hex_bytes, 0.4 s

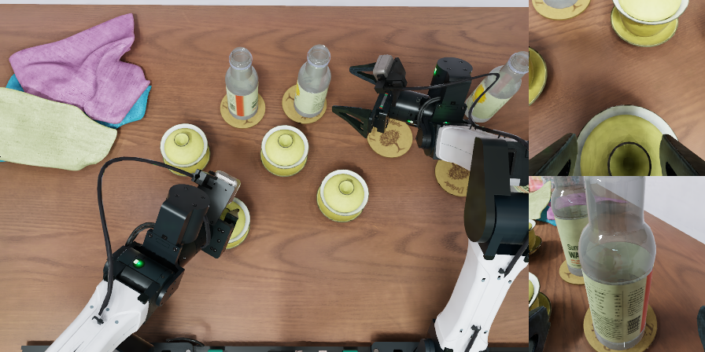R 171 801 460, -90 20 40, 41 3 91, 90. L -62 804 232, 36 71 60, 87 -2 -50, 52. Camera 913, 2 94 34, 100 -2 0

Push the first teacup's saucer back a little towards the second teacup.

8008008008008008000139F46418FD6418367F26EC
